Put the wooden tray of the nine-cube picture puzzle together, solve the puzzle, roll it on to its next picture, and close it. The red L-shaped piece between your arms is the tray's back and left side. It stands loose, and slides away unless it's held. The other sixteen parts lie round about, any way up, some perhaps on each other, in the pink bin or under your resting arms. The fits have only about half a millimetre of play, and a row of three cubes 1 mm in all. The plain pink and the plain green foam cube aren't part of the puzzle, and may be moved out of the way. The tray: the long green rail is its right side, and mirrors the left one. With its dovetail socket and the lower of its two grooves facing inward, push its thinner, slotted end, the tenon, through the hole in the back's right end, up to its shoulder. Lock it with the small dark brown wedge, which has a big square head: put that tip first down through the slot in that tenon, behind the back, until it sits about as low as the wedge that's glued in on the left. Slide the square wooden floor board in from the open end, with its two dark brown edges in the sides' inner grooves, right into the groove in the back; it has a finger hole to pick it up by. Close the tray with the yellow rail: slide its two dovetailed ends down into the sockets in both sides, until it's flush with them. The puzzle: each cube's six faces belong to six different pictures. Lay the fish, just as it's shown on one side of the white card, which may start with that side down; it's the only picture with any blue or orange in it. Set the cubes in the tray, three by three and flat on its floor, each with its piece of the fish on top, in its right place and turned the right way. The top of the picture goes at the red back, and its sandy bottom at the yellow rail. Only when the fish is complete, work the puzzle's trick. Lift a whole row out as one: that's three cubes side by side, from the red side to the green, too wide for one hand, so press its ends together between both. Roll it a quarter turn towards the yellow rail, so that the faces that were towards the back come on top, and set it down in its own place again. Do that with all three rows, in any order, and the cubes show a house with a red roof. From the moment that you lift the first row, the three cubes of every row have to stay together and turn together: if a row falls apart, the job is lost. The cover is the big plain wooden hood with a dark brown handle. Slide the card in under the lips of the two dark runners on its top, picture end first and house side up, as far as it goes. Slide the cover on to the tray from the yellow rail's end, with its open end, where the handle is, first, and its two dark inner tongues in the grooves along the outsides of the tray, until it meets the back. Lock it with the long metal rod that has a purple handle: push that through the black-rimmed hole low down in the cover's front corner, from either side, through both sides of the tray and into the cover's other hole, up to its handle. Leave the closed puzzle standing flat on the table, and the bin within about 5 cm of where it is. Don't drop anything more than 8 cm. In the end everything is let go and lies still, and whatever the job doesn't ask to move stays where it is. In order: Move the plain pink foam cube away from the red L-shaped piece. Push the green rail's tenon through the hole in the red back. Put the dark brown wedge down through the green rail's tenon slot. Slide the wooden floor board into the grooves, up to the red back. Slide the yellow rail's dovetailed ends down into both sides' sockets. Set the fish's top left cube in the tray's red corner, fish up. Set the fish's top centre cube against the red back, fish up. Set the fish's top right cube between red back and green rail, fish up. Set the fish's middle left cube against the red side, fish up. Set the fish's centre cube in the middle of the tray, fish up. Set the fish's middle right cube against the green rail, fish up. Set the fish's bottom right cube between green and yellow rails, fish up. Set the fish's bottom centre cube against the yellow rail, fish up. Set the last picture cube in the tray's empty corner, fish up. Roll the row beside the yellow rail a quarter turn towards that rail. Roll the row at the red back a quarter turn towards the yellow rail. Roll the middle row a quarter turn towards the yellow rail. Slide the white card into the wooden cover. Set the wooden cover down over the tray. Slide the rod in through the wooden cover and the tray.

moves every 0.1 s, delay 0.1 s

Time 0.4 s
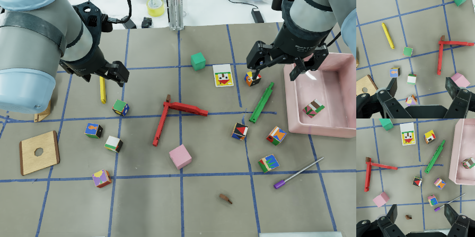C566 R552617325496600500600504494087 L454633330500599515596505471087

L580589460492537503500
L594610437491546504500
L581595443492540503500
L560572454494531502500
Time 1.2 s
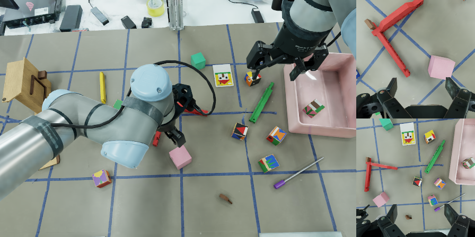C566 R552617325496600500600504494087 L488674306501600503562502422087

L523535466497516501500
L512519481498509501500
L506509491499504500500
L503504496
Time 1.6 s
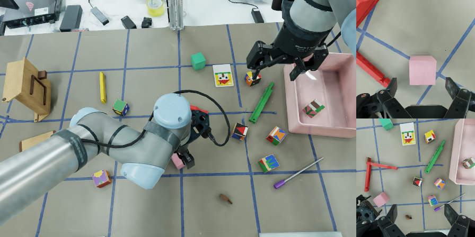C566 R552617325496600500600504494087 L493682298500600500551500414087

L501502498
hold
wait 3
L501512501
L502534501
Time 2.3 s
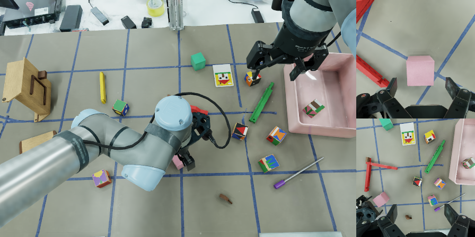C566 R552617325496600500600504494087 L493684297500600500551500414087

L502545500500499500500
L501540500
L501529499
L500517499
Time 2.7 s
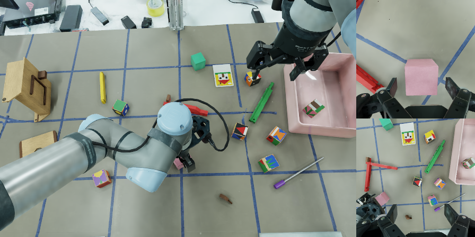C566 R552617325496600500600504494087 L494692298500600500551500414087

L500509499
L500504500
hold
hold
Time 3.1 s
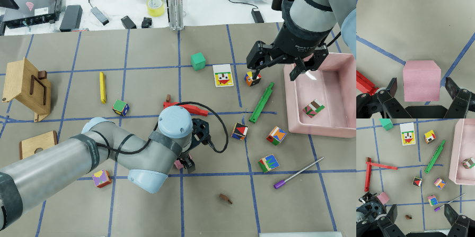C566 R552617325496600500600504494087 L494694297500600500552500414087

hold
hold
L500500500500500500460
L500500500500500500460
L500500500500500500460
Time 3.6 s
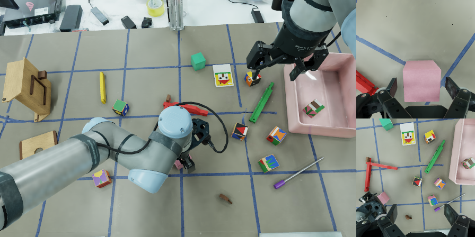C566 R552617325496600500600504494087 L494694297500600500552500414087

hold
L500500500500500500460
L500500500500500500460
L500500500500500500460
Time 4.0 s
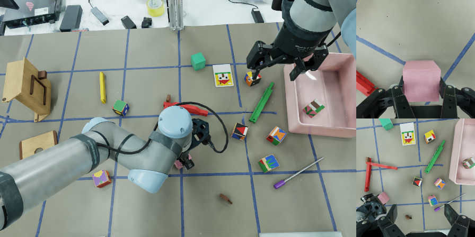C566 R552617325496600500600504494087 L494694297500600500552500414058

L500500500500500500460
L500500500500500500460
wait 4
L500480500
L500460500
L499441508
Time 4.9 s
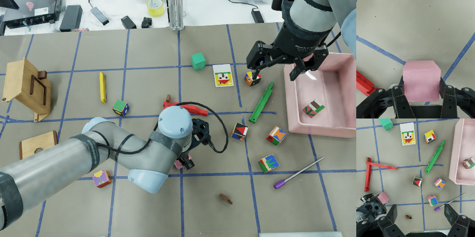C566 R552617325496600500600504494087 L493693297500600499552500414058

L498427515
L498440514
L498457511
L499474507
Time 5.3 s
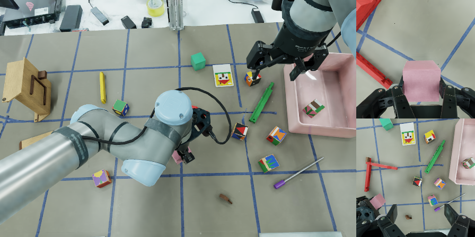C566 R552617325496600500600504494087 L493677300500600500552500414058

L499486504
L500494502
hold
hold
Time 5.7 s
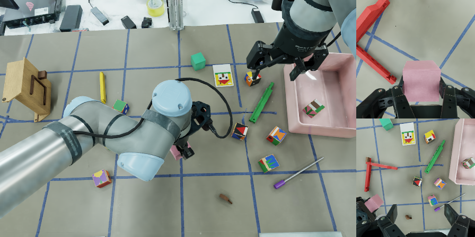C566 R552617325496600500600504494087 L493674301500600500552500414058

L500502500
L500503500
L500503500
L500503500
L500503500
L500503500
L500503499
L500503499
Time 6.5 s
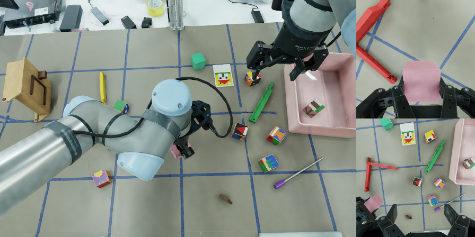C566 R552617325496600500600504494087 L493674301500600500552500414058

L500503499
L500502499
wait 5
L500499505
L502498519
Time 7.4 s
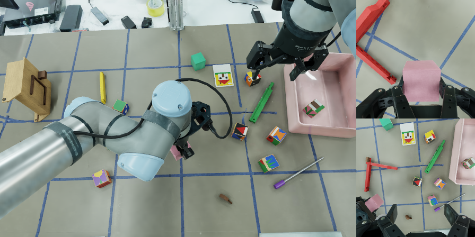C566 R552617325496600500600504494087 L493674301500600500552500414058

L503497541
L504496568
L503497593
L499500615
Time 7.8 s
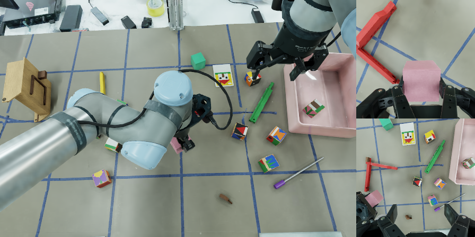C566 R552617325496600500600504494087 L494674312500600500552500414058

L494503631
L493504605
L486508611
L479513614
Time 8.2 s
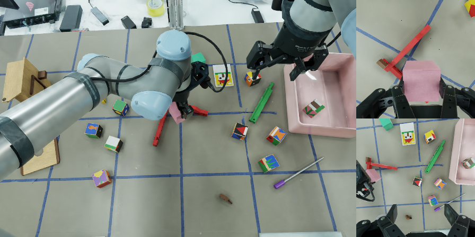C566 R552617325496600500600504494087 L493675340500600500552500414058

L471518623
L475515597
L470518595
L467520589
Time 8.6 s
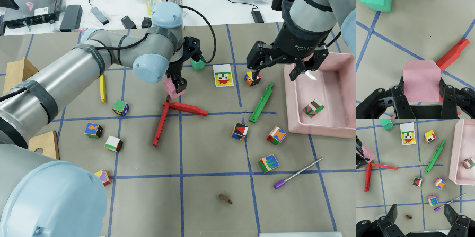C566 R552617325496600500600504494087 L488679366500600500552500414058

L465521585
L466521575
L472517557
L480511538
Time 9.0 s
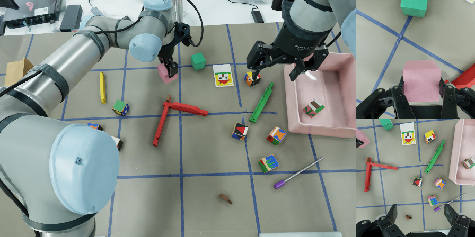C566 R552617325496600500600504494087 L480684385500600500552500414058

L488506522
L493503512
L496501506
L498500503
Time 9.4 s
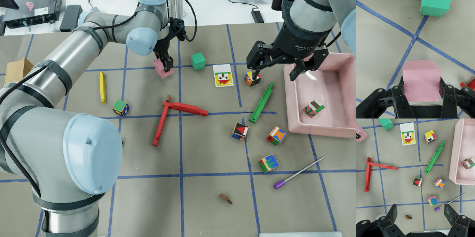C566 R552617325496600500600504494087 L477686390500600500552500414058

L499499502
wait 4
L500508500
L500525500
L500533500
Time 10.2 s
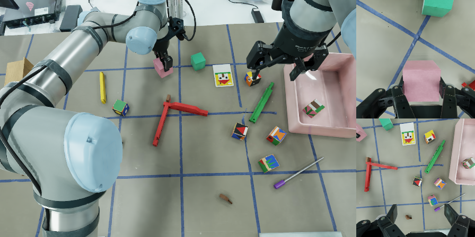C566 R552617325496600500600504494087 L477686391500600500552500414058

L500531499
L500523499
L500514499
L500507499
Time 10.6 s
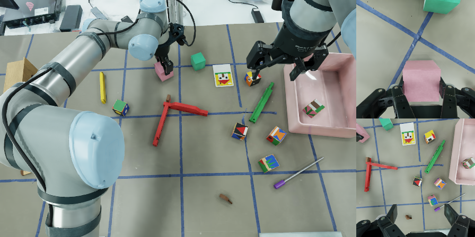C566 R552617325496600500600504494087 L477693391500600500552500414058

L500504499
L500502499
hold
hold
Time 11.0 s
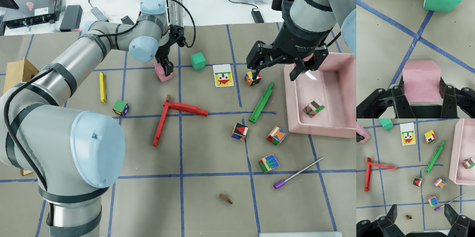C566 R552617325496600500600504494087 L477694391500600500552500414058

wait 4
L500499500500500500514
L500499500500500500514
L500499500500500500514
L500499500500500500514
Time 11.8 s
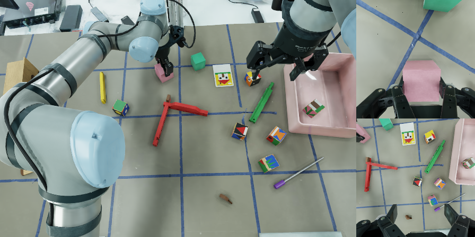C566 R552617325496600500600504494087 L477694391500600500552500414058

L500499500500500500514
hold
hold
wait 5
R500499500500500500460 L500495501
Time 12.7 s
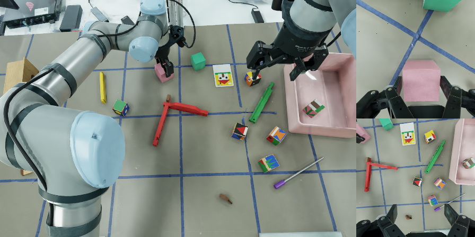C566 R552617325496600500600504494087 L477694391500600500552500414072

R500498500500500500460 L500491501
R500498500500500500460 L500487500
R500497500 L500485500
R500497500500500500470 L500485500
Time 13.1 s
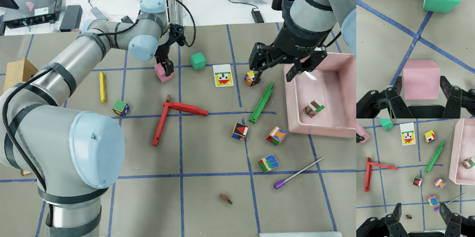C566 R552616325496600500600504494058 L477692391500600500552500414072

R500497500500500500486 L500486500
R500498500 L500488500
L500489500
L500490500
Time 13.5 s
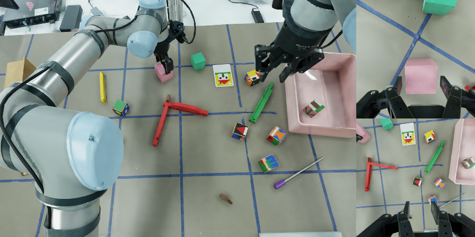C566 R552616325496600500600504494043 L477688391500600500552500414072

L500491500
L500491499
L500492499
L500492499
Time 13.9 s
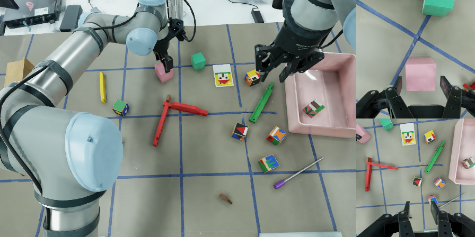C566 R552616325496600500600504494043 L477686391500600500552500414072

L500493500
L500494500
L500495500
L500495500
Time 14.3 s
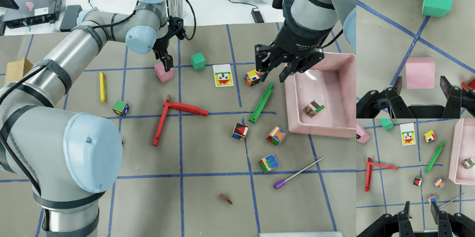C566 R552616325496600500600504494043 L477685391500600500552500414072

L500496500
L500496500
L500496500
L500496499
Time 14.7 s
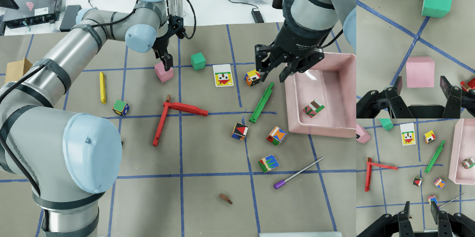C566 R552616325496600500600504494043 L477684391500600500552500414072

L500496499
L500496499
L500496500
L500496500
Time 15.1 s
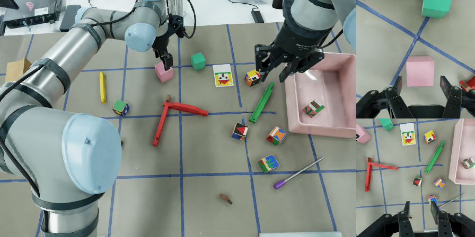C566 R552616325496600500600504494043 L477682391500600500552500414072

L500496500
L500497500
hold
hold
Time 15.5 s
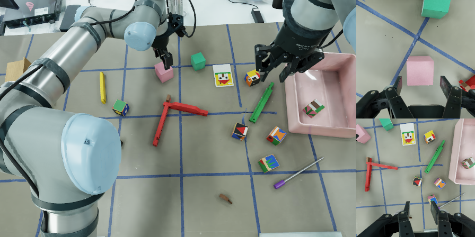C566 R552616325496600500600504494043 L477682391500600500552500414072

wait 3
R501502502
R503508508501501499500
R506518517502503499500
R510530528504505498500
R514542538506508497500
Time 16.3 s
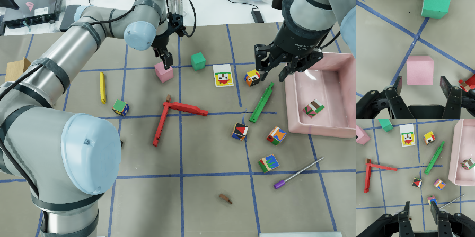C566 R553618328497600501600503493043 L477681391500600500552500414072

R518554547508510496500
R522564553509511495500
R526573556510513494500
R529580556511514494500
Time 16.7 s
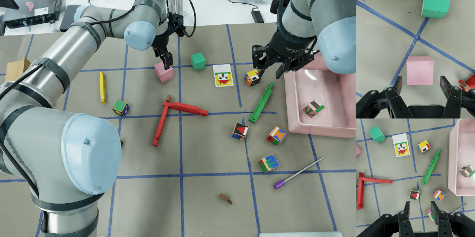C566 R557631340501600508599500485043 L477681391500600500552500414072

R532585554512516494500
R533587549513517494500
R535588543514517494500
R535586536514517494500
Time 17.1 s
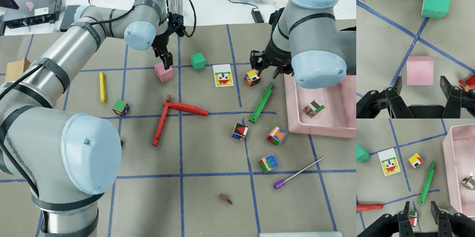C566 R566654354509598519595497470043 L477681391500600500552500414072

R535583529514517495500
R533577522514517495500
R531571515513516496500
R529563509512515496500
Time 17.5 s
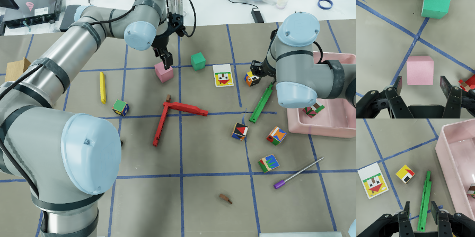C566 R573671360515595527591497459043 L477681391500600500552500414072

R526554504511513497500
R522545501510511497500
R518535499508509498500
R513525498506507498500
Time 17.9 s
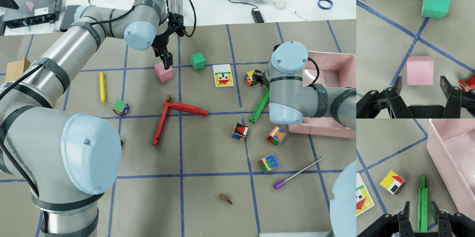C566 R579684361521592534586499449043 L477681391500600500552500414072

R508516498504504499500
R505509498502503499500
R503505499
R502503499
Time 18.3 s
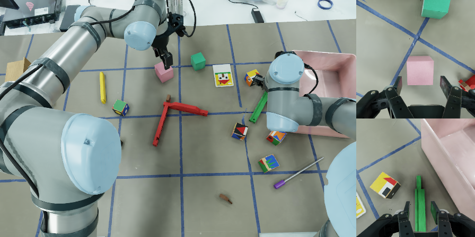C566 R581687360523591536584500446043 L477681391500600500552500414072

hold
hold
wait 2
R502511505
R507532512
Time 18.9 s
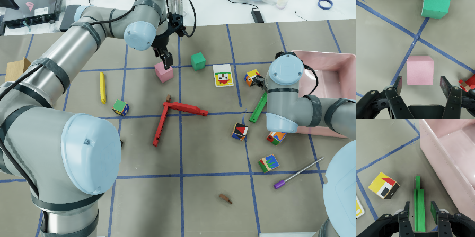C566 R581689361523590536584500445043 L477681391500600500552500414072

R509542516
R508537515
R506526511
R503515507
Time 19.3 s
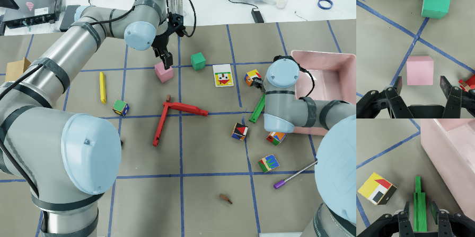C566 R583697363524590535584500445043 L477681391500600500552500414072

R501507504
R500503502
hold
hold
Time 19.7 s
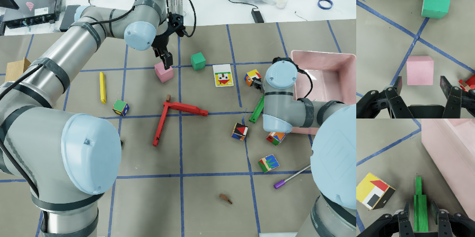C566 R584699364524590535584500445043 L477681391500600500552500414072

hold
hold
R500499501500499501460
R500499501500499501460
R500499501500499500460
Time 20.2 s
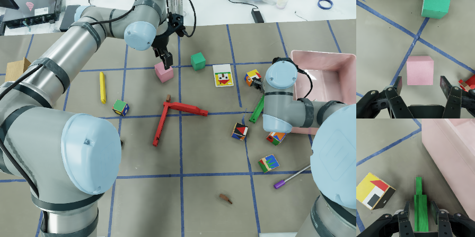C566 R583699364523591536584500446043 L477681391500600500552500414072

hold
R500499500500500500470
R500499500500500500476
R500499500500500500476
